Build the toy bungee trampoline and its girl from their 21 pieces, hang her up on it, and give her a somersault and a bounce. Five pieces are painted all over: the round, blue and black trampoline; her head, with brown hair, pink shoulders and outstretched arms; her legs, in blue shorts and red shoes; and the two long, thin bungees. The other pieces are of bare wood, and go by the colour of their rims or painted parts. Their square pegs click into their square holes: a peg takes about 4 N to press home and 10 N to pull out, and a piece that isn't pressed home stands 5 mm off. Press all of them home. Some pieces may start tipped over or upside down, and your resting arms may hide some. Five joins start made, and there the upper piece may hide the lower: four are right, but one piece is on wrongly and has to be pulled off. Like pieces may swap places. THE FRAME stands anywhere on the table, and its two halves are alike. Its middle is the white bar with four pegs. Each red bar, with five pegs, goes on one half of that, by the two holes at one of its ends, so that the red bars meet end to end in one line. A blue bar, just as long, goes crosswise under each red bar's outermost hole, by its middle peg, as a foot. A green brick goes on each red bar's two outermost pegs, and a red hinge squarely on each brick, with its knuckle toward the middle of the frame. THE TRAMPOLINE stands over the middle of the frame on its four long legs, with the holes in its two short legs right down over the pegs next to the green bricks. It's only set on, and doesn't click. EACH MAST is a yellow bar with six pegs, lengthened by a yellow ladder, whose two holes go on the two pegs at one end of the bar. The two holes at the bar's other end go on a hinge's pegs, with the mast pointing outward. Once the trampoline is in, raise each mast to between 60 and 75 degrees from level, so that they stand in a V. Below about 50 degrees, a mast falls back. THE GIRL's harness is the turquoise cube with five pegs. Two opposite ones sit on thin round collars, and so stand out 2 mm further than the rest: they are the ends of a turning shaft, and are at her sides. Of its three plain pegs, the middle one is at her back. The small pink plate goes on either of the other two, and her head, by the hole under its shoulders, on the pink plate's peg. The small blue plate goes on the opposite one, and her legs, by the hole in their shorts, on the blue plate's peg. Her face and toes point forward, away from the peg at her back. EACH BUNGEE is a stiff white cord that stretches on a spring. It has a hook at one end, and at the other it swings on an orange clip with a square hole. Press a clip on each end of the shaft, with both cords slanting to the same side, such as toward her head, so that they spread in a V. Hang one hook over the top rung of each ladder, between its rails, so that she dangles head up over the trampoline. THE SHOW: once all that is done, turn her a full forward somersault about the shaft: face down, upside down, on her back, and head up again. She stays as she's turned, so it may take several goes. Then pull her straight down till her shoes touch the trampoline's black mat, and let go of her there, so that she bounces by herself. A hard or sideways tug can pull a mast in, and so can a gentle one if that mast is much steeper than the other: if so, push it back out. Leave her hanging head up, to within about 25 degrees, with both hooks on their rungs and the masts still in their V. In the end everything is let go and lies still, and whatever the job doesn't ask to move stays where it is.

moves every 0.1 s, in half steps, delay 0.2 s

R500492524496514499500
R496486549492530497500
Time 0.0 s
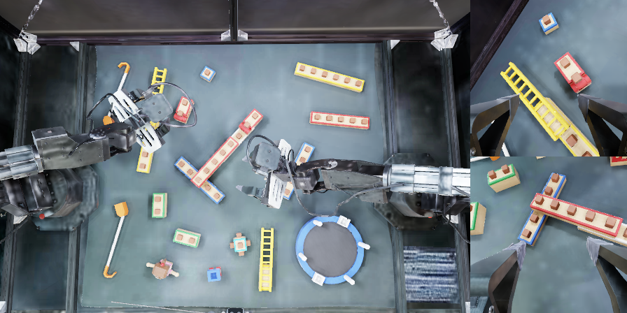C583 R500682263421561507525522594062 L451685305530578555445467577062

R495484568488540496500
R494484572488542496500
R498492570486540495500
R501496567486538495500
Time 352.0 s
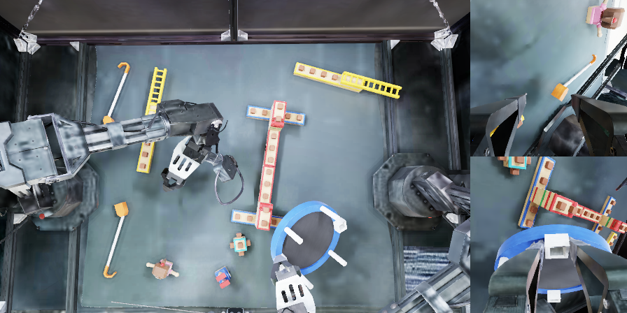C583 R519664216481585550475447581023 L457689257455569443523571567048

R459452539505532534490 L504486481479462522500
R462452539507532535490 L506484482479464522500
R462454542507532535490 L509482484479464522500
R463454540507530535490 L511482485479464522500
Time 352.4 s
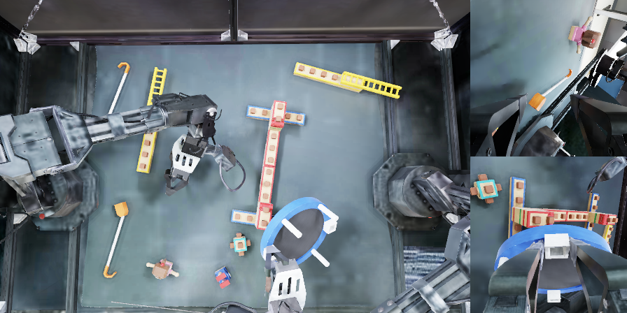C583 R512656223476578557504442581023 L458688254462556426496579561046

R465452541505530534490 L512480487478464521500
R466452540506530536490 L513478489476464522500
R468454541506530536490 L515476493476466522500
R469454542506530536490 L517476497476466522500
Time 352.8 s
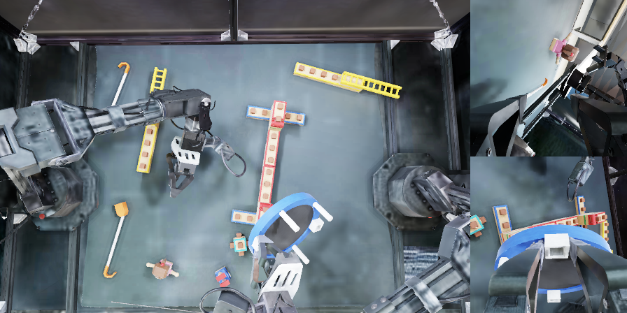C583 R507650229473571564529442576023 L460685252473543414473582550046

R469454542506530536490 L518476499476466522500
R471456543507528537490 L520474500475466521500
R472456542506528539490 L521474505474466523500
R474456543506528539490 L522474506474468523500
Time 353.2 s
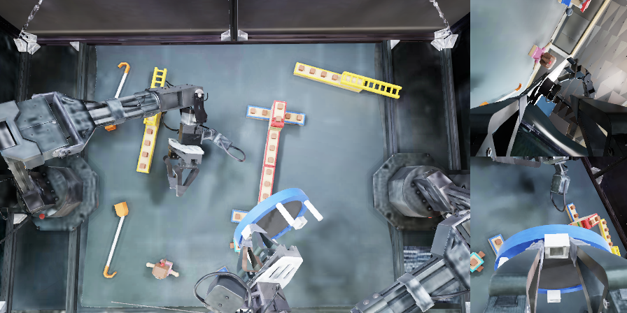C583 R503645235471565570550447569023 L462682252484531406455582535046

R475456544506528539490 L522474511472468522500
R475458544506526539490 L522472514472468522500
R477460542507526537490 L523472516472468522500
R477462542508524540490 L526472519470468520500
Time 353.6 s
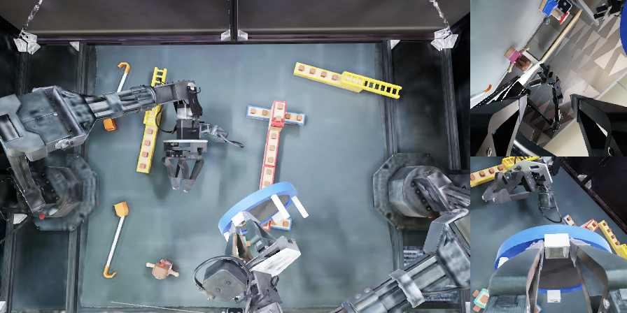C583 R499639242471555578572460556023 L466678253500516401438577512046

R478468544508524540490 L525474520469470522500
R478472544509522539490 L524476522470472520500
R485478531507516527490 L517480517478480514500
R488488523506510519490 L513484509484484508500
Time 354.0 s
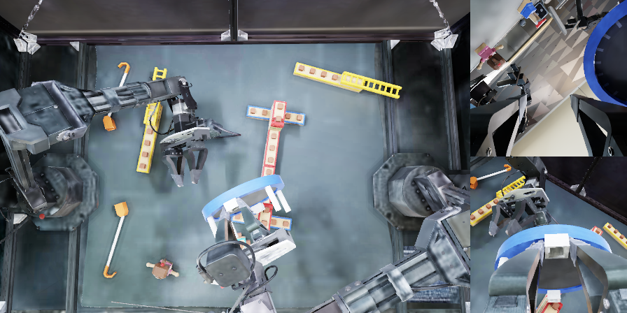C583 R496636248471547583585473545023 L470675256515503401428569492046

R489496519505508516490 L511486505485488507500
R490500517504506515490 L509488504488488506500
R491502519503506512490 L508488506488490506500
R493502520505506511490 L508490506488490506500
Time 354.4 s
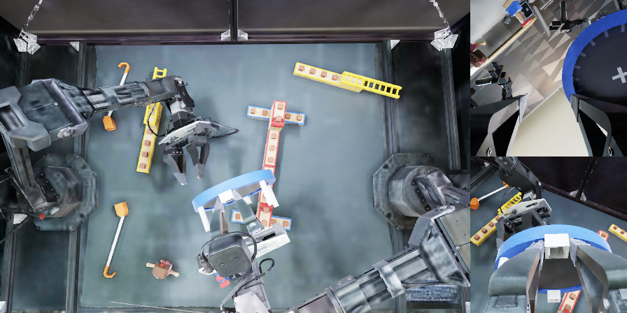C583 R493636252472541587591484537023 L473673258524495403425562478046

R494502518505506511490 L508490506489490505500
R493502517505506511490 L508490506489490505500
R495498514504504508490 L505490506491492506500
R496496509504502505490 L504494505493494503500
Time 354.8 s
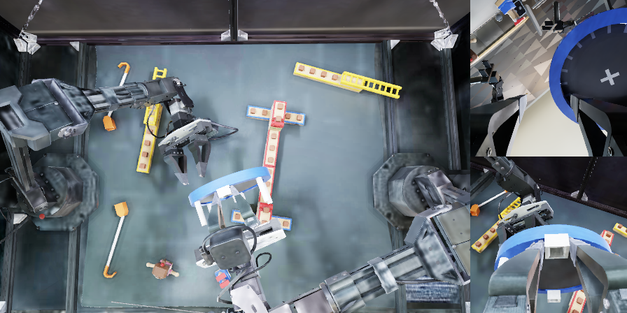C583 R492638254472539588593488535023 L475672258529491405424558472046

R499492509504502505490 L502494504494494501500
R499492509504502505490 L500496503496496502500
R500488507 L499496504
R500488507 L499496504
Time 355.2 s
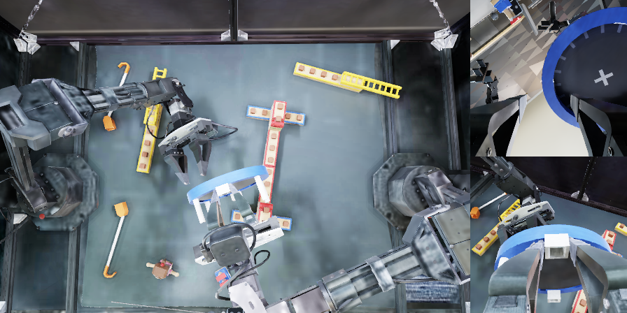C583 R492639255473539588594490534023 L475671259530490405423557469046

R500488507 L500496503
R500490507 L500496503
R500490507 L500496503
R499492504 L500496503
R499490504 L500496503
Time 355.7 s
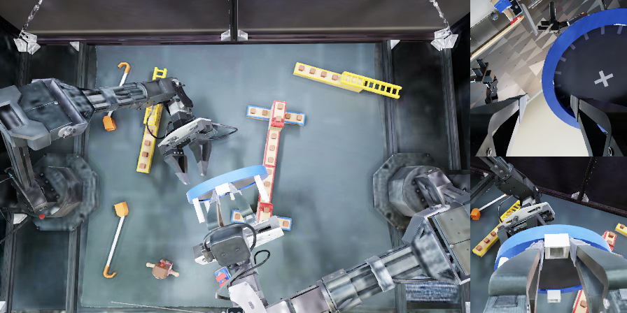C583 R492639255473538588594490534023 L475671259531490405423556469046

R499490504 L500496503
R499490504
R499490504
R499492504
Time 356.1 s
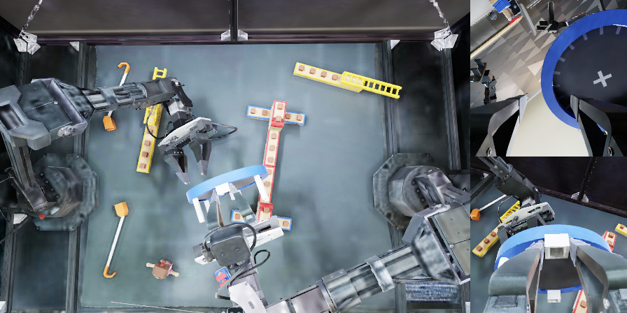C583 R492638255473538588594490533023 L475671259531490406423556468046

R499492504
R499494502
R499496502
R500496500
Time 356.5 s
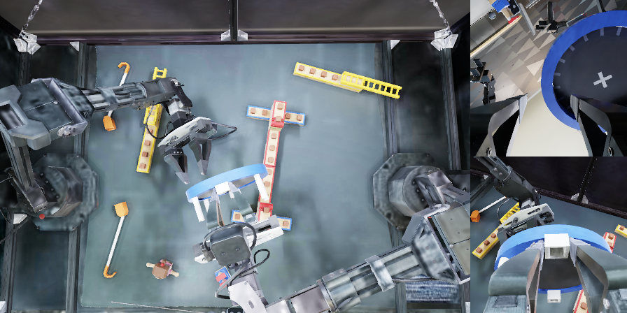C583 R492638256473537589594490533023 L475671259532489406423556468046

R500496500
R500494500
R500496500
R500496500
R500496500
hold
R500496500
R500494500
R500490500
R498492499
R498492499
R501492498
R501494498
R500494500
R500494500
R500496500
R500494500
R500494500
R500494500
R500494500
R500494500
R500496500
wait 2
L506498482
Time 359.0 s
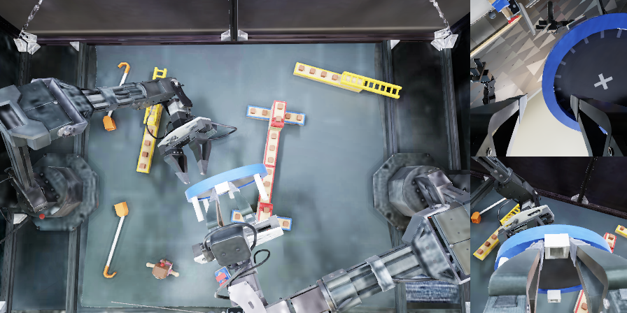C583 R492637256473537589594491533023 L475671259532489406423556468046

L511498468
L513498462500502497500
L508500471
L506498478
L507498480
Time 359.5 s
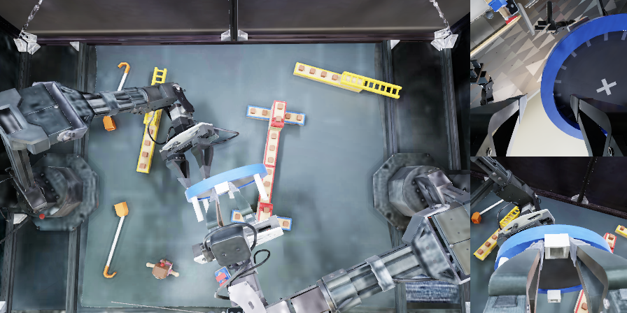C583 R492637256472537589594491533023 L477671256532489406423555467046

L506498478
L505498476
L505498479
L507498480
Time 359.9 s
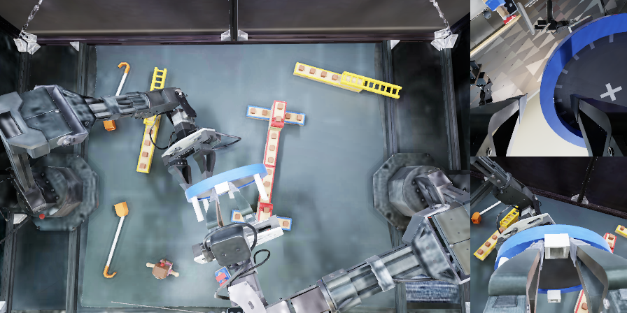C583 R492637256473537589594491533023 L478670252532488406424556467046

L506500482
L502500487
L501500491
L500500493
